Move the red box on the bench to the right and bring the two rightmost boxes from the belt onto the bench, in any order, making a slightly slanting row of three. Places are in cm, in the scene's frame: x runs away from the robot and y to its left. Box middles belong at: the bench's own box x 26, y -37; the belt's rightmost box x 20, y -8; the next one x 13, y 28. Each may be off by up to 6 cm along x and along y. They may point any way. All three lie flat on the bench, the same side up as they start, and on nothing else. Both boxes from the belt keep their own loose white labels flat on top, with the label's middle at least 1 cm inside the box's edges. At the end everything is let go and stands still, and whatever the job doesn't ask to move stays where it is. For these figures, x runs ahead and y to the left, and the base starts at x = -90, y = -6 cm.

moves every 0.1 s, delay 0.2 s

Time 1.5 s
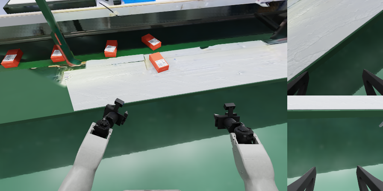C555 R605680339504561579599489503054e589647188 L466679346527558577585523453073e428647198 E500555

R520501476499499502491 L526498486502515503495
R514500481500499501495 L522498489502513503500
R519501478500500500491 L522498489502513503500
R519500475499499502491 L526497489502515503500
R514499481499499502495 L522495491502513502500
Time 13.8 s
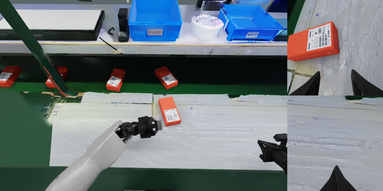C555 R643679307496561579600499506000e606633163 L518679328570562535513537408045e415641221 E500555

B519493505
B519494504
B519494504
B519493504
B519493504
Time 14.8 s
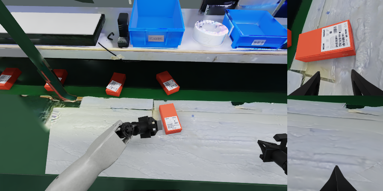C555 R642680305495561579600499507000e607634160 L517680324570562536514537408045e415642217 E500555

B519493504
B519493504
B519493504
B519493504
B519493504
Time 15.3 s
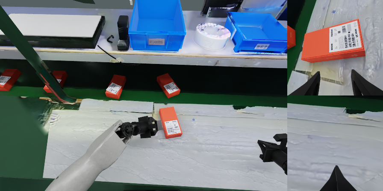C555 R638676308496561579600499506000e601630164 L513676329570562535513537408045e410638224 E500555

B519493504
B519493504
B519493504
B519493505
B519493505
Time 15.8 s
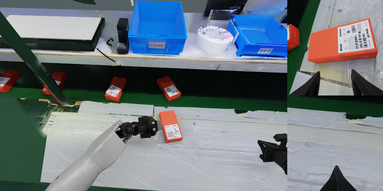C555 R636678307496561579600499506000e599631163 L511678328570562535513537408045e408640222 E500555

B519493504
B519493504
B519493504
B519493504
B514495503
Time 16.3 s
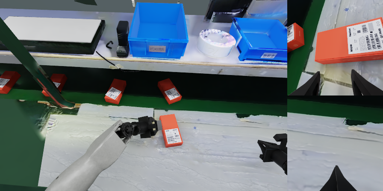C555 R641681302496561579600499506000e604635158 L516681323570562535513537408045e413643216 E500555

B509496502
B504497501
hold
hold
hold
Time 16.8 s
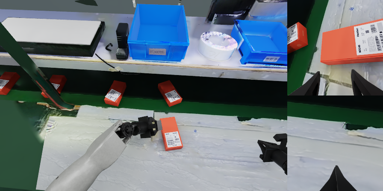C555 R643674305497561579600499505000e605627161 L518674327570562535512537408045e414636221 E500555

L501505496501501498500
L501509492501503496500
L502521488501504494500
L503533483500504493500
L506540487499502495500
L509541490498501498500
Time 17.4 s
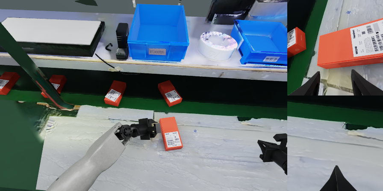C555 R643674305497561579600499505000e605627161 L519678325576556533510540409045e415636220 E500555

L510523497
L512515500
L514515502
L517513504
L521506503
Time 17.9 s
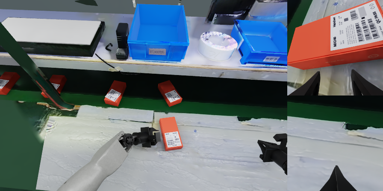C555 R643674305497561579600499505000e605627161 L522694321578555531510538408045e420639218 E500555

L525500504
L526497506
L531496507
L536497504
L543497503
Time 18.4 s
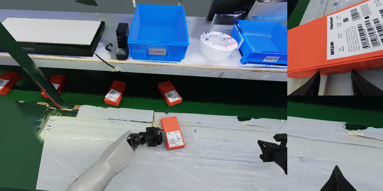C555 R643674305497561579600499505000e605627161 L530696323577555531510538408045e426641220 E500555

L545497502
L532496501
L531495502
Re496503502 L535497504
Re495503502 L527498503
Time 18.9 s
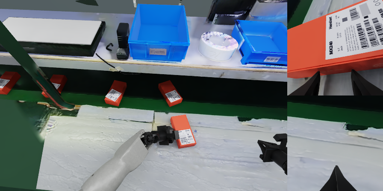C555 R643674305497561579600499505000e605627161 L546696324578555531510538408045e438644225 E500555

L534495501
L537497502
L529498502
L534495501
L536496502
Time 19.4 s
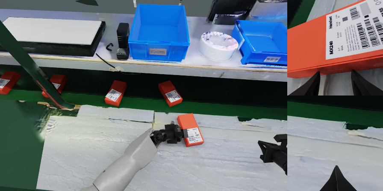C555 R643674305496561579600499505000e605628161 L559697327577556531511538408045e447645228 E500555

L528497502
L534495501
L537497501
L529498501
L534494500
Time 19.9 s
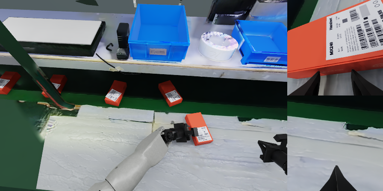C555 R643674305496561579600499506000e604628161 L570697328577555532511538408045e456645232 E500555

L536496501
L528497502
L533495500
L535497501
L536499501
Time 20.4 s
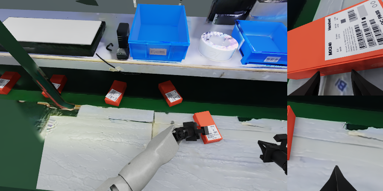C555 R643674305496561579600499506000e604628161 L584696330578554532511538408045e468644236 E500555

L536494500
L527494499e514494514
L519495500e506495513
L506495501
L496495502
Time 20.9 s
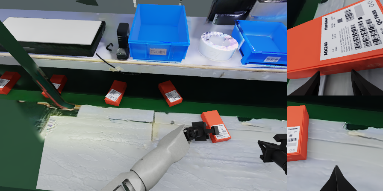C555 R643674305496561579600499506000e604628161 L597697329578555531510538408045e476642240 E500555

L489489500
L483484499
L482480500
L486483498e480501501
L492484497e485500503
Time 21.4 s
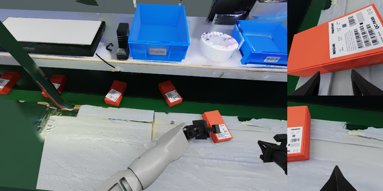C555 R643674305496561579600499506000e604628161 L593690330578554531509539408045e472642241 E500555

L494485499
L495487501
L498490501
L498493501
L498493501
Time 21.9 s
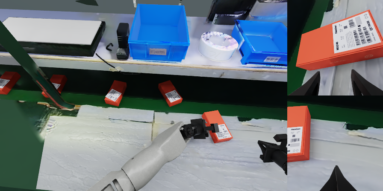C555 R643674305496561579600499506000e604628161 L590685329578554531510538408045e466643241 E500555

L498491501
L498490501
L497491501
L497494502
L498497501
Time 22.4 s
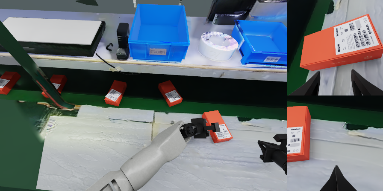C555 R643674305496561579600499506000e604628161 L589681328578555531509538408045e465643241 E500555

hold
hold
hold
hold
hold
hold
